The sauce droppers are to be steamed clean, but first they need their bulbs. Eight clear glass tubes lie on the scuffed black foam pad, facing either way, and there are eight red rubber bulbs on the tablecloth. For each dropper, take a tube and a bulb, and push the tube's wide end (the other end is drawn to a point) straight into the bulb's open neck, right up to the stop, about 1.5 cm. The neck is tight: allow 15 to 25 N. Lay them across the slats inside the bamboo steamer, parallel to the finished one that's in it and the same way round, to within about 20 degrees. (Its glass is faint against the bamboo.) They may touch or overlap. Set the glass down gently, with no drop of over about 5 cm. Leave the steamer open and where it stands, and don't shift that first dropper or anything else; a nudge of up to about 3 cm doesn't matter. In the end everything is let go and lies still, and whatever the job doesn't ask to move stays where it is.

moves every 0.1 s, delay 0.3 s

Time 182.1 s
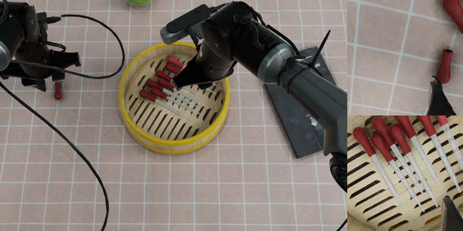C569 R512690340491599511590504543018 L436705343501600497599500516029

R561504511494562503500
R562507511493561502500
R563510511493561502500
R560515510493554501500
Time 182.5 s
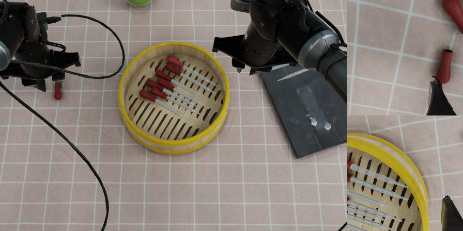C569 R532690346495599508596507474018 L436705343501600497599500516029

R555521509492548500500
R540525504491532499500
R528525502492521499500
R515516500495510499500
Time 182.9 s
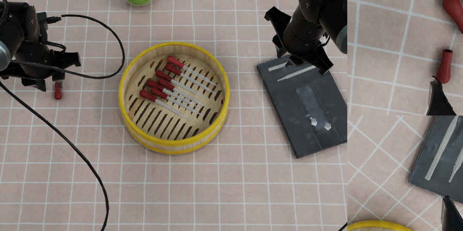C569 R553693351497600505559506420018 L436705343501600497599500516029

R507508500497504499500
R504502500
R503500499
R503500498
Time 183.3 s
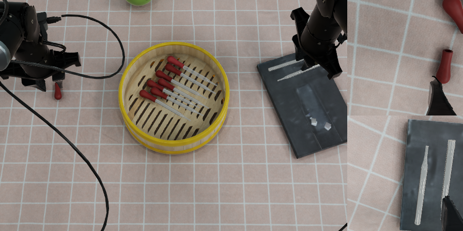C569 R562700352499600498539499408018 L436705343501600497599500516029

R503501498
R503501498
R502501499
hold
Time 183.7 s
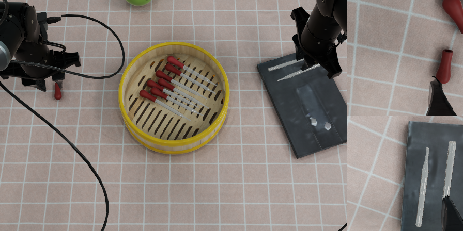C569 R562700352499600498539498408018 L436705343501600497599500516029

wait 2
R500510501 L501509499500502500500
R500520502 L502517499501504500500
R500528503 L503525498501505500500
R499532503 L503529499500505500500
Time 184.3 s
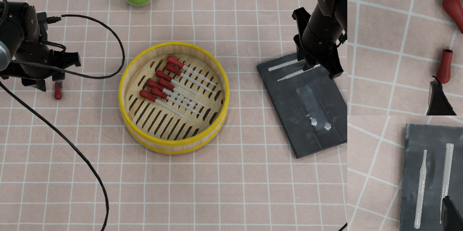C569 R563700352499600497539498408018 L436705343501600496599500516029

R499527503 L502526499500504500500
R499522503 L501523500
R499514502 L500515500
R499509502 L500511500
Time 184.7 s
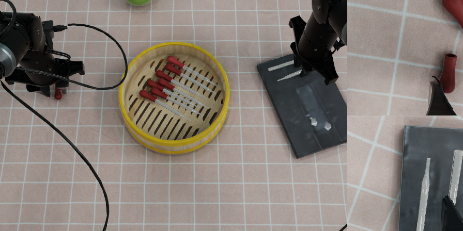C569 R563707352500600495538495408018 L437710342501600497599499512029

R499507501 L500507500
R500507501 L500506500
R500507501 L500505499
R500507501 L500505499
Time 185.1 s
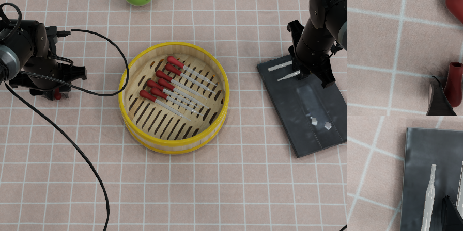C569 R563711352500600495538496408018 L437715342501600498599499510029

R500507501 L500504499
R499507501 L500502500
R500507501 L500502499
R500506501 L500502499
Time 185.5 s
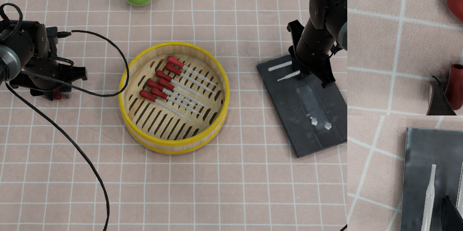C569 R563711352500600496538496408018 L437715342501600498599499510029

R499507501 L500502500
R500507501 L500502500
R500507501 L500502500
R500507501
R500507501
R499507501
R500507501
R500507501
R500507501
R500507501
R499507501
R499507501
R500507501501500500482 L500501500500500500471
R500507501501500500482 L500501500499500500471
R501507497499500500494 L501501499499500500485
R501506496 L501501498499499500490
R501506496 L501501498499499500490
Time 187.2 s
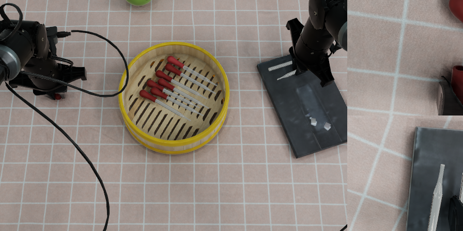C569 R562711354499600498539499408006 L437715343500600498600500509013

R501506496 L501501498499499500490
R501494496 L501492498
R501483496 L501482498
R501484496 L501483498
R501486497 L501484500
R500486502 L501486501
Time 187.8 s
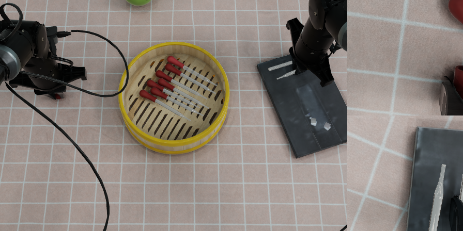C569 R562711354499600498539499408005 L437715343500600498600500509010

R499486504 L501486502
R499486504 L501487502
R499486504 L501487501
R499488504 L501488501
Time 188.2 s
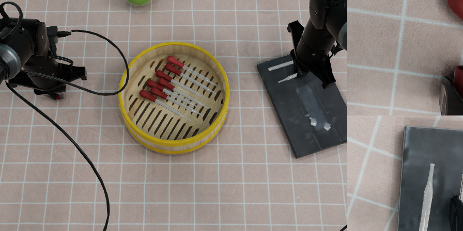C569 R563711352500600495538495408005 L437715342500600496600500509010

R499492503 L501491501
R499496501 L500495501
R500499500 L500498501
hold
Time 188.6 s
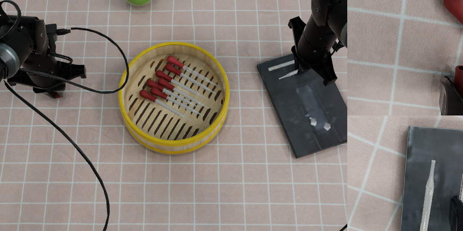C569 R563708353499600496538497408005 L437713342500600496600500509010

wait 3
R499491500502500501496 L501488499503501499490
R498482499505500501496 L503476499507501499490
R493468496509494505496 L511459496512494494490
R489460492511489509496 L518449493515487488490
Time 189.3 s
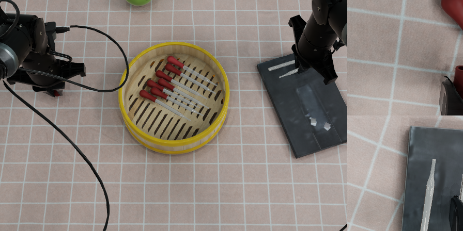C569 R563707353499600497538498408005 L437711343500600498600500510010

R480456487516478514496 L527443490515474478490
R475455484519472517496 L534441490515464470490
R470458484524467517496 L537443491511457463490
R468460485527465517496 L536446493508454459490
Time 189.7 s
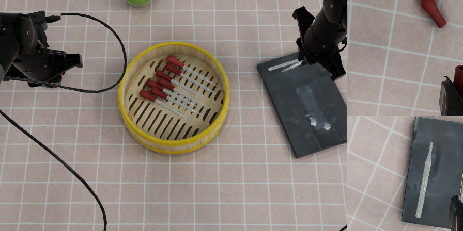C569 R561695351493600507545509411005 L441696342507599512598491518010

R467463486531465514496 L536448494503454455490
R468463486534465511496 L535450494499455452490
R468464486538468508496 L534451494493458449490
R468465486540470505496 L534451495490460447490
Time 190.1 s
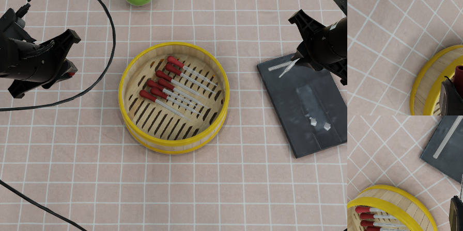C569 R552680345468592524568540439005 L453676339533588535569452554010

R468465486542472502496 L534450495485464446490
R468465486543474500496 L535450494483468445490
R466464484543476498496 L537449493478473445490
R465464483543478496496 L538449492476477444490
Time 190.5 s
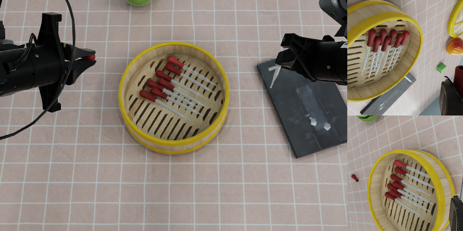C569 R542669339448576540577562482005 L464660337553568550512435575010

R464463482543480495496 L540447492473483445490
R463463481542481495496 L541445491471488447490
R461461480537483496496 L545441490473496453490
R460460479533484497496 L548435490477501458490
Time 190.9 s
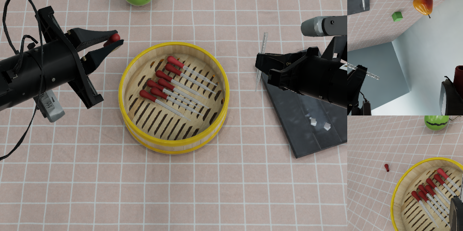C569 R529655331432550554573554541005 L478640334571537559449470580010

R462461482523487500496 L549442490488507472490
R465461486516488503496 L548453491497510483490
R475465494509493504496 L538480493499508493490
R482472500506496503496 L527502495498506499490
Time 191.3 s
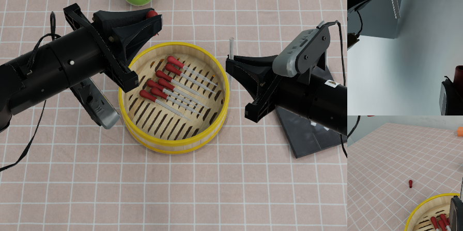C569 R516642323421529554561528574005 L494620329583512555444520580010

R490487504502499502496 L515511500497502501490
R494497505 L507509504
R497503505 L503506506
R497503505 L501506507
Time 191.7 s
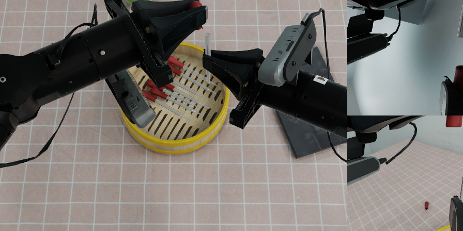C569 R508631319415520550553520583005 L506611324589504546455525585010

R498502505 L501506507
R498503505 L501506507
R498502504 L501505506
R499501503 L501503504
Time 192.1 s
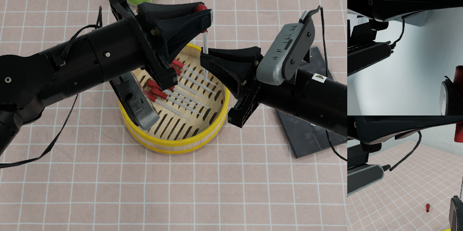C569 R507629319415519549552519583005 L507612324589505545455526586010

hold
hold
hold
hold
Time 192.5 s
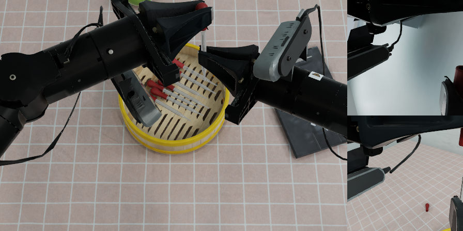C569 R507630320415519550553521582005 L508614326589506546454527585010

L500501499
L500504499
L500506498
L500508498
L500508497
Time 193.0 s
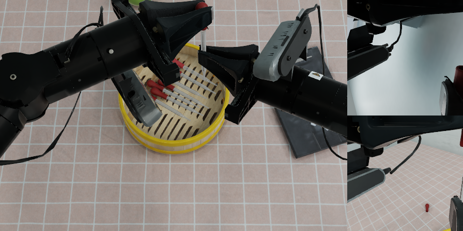C569 R507630320415519550553520582005 L508614326589506546454527585010

L500507497
L500504497
L499502497
L499501497
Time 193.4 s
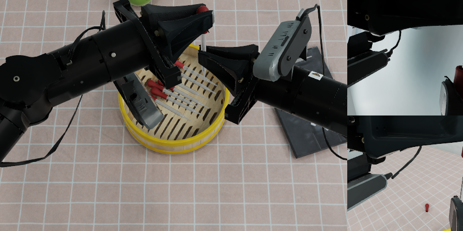C569 R507630320415519550553520582005 L508615326589506546454527585010

L499501497
L499501497
L499501497
L499501497
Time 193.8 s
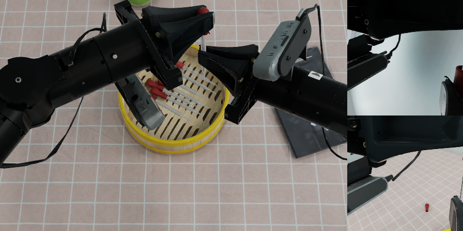C569 R507630320415519550553520582005 L508616326588506546454527584010

L499501498
L499501498
hold
hold
hold
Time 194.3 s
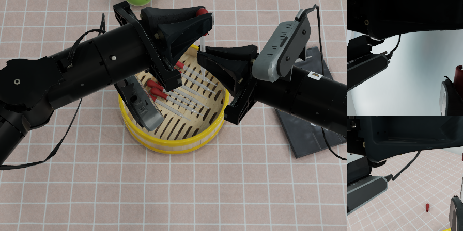C569 R507630320415519549553520583005 L508616325588506547454527584010

hold
L500497501
L500494502
L500492503
L499490503
L500491503
L500493503
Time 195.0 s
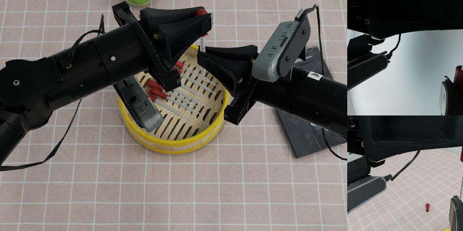C569 R507630320415519549553520583005 L508616325588506547453527584010

L500495503
L500496503
L500496503
L501496503
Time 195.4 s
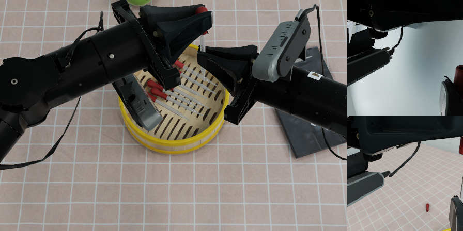C569 R507630320415519549553520583005 L508615325588506546454527584010

L501497502
L500499502
hold
hold
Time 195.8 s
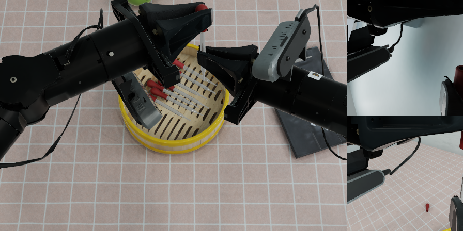C569 R507630320415519549553520583005 L508614325588506546454527585010

hold
hold
L500502501
L500505501
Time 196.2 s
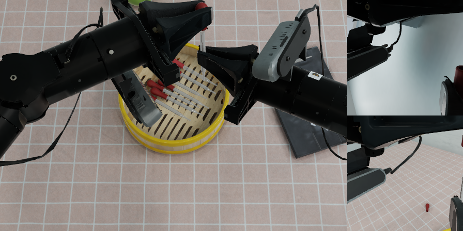C569 R507630320415519549553520583005 L508614326588506546454527584010

L501507501
L501508500
L501509499
L500509499
L500507500
L500505500
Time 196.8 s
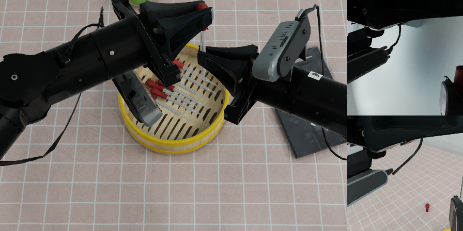C569 R507630320415519549553520583005 L508614326588506546454526585010

L500503500
L500504500
L500504500
L500504500
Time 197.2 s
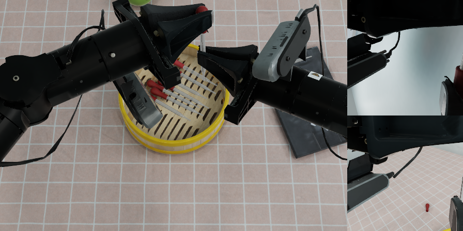C569 R507630320415519549553520583005 L508616326589506546454526585010

L500502500
hold
hold
R500497500501500500496 L501504499
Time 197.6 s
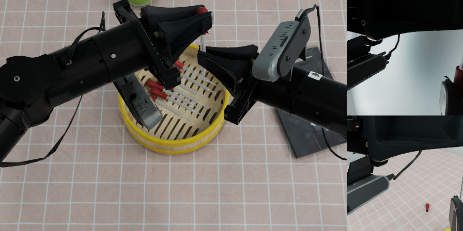C569 R507630320415519549553520583005 L508616326589506546454527585010

R501494500501500501496 L502507499499501501490
R501489500502500502496 L503512498499502503490
R501484500503501503496 L504516498498502504490
R503475500504502505496 L506525497497503506490
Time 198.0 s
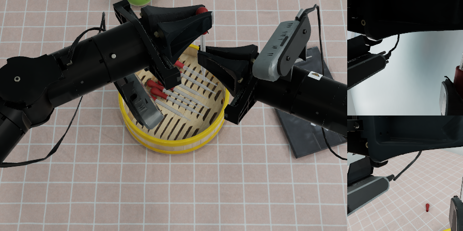C569 R507630320415519550553521582005 L508617326588506546454527584010

R504466500505503508496 L508534496496504508490
R506456499507503510496 L510544495495506510490
R508445499508504512496 L512553493494507512490
R510438499509504513495 L513559492493508513490
R511431498510505514495 L514565489492509514490
R512429498511505515496 L514566487492509514490
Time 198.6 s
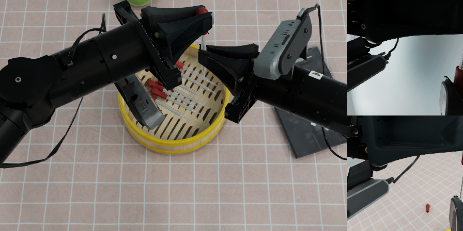C569 R507630321415519550553522582005 L508617326588506547454527584010

R514427497512505515496 L514570487491510515490
R514429497512505515495 L514569487491510515490
R513430497512505515496 L514568487490509515490
R513431497512505514495 L514567488490509515490
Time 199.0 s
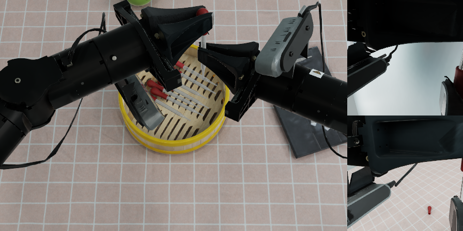C569 R507628321415518550553523582005 L508617326588505546454526585010

R513431497512505514495 L513567488490509514490
R513432497512505514496 L513567488491509514490
R513432497512505514496 L513567488491509515490
R509455498508503508495 L510548491493507510490
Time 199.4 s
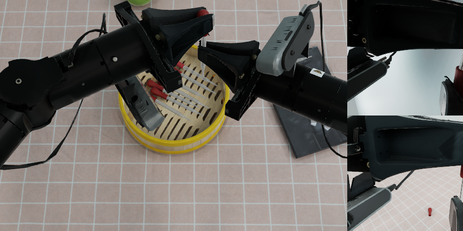C569 R507628321415517550553523582005 L508617326588505546454525585010

R504480501504502502496 L505533496494504506490
R500507503500500496496 L499521500495501504490
R497529504497499492496 L494506504497498501490
R497527504497499492496 L496510505497498502490
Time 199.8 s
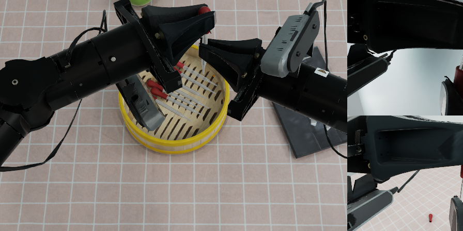C569 R507624320414514550552521583005 L508613324589502545456525586010

R497525504497499493496 L499517506497499504490
R497525504497499493496 L499517506497499504490
R497525504497499493496 L499517506497499504490
R497525504497499493496 L499517506497499504490
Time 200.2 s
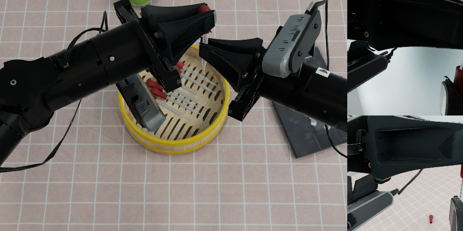C569 R507623319414514550552521583005 L508612324589501545456527586010

R497525504497499493496 L499517506497499504490
R497524504497499494496 L499516506498499504490
R498521503497499495496 L499513505499499503490
R499516502498499496496 L500509503
R499512500498499497496 L501505501
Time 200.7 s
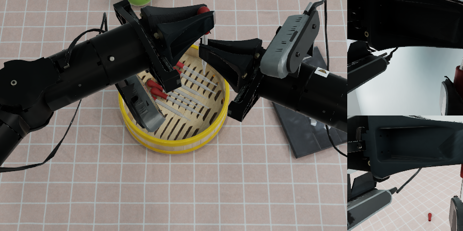C569 R507624319415515550552520583005 L508613324589502546456528585010

R499508499
R499505499
R498503498 L500497499
R498503498 L500497499
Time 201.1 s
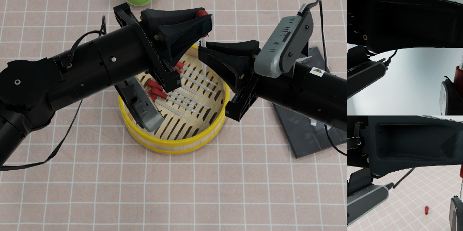C569 R507628321415519550553519583005 L508617325588505546454528584010

R498502498 L500497499
R498502498 L500497499
R498502498 L500497499
R499502499 L499497500
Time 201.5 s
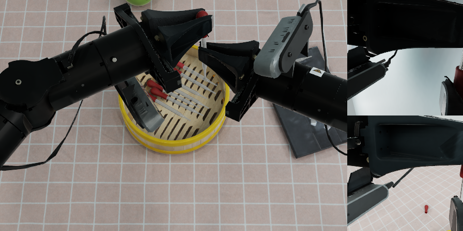C569 R507628321415519550553519583005 L508618325588506546454527584010

R499502499 L500497500
R499502499 L500497499
R499502499 L500497500
L499497500
L500498500
L500498499
L500498499
L499498500
L500498500500500500519
L500498500500500500519
L500498500500500500514
L500497500
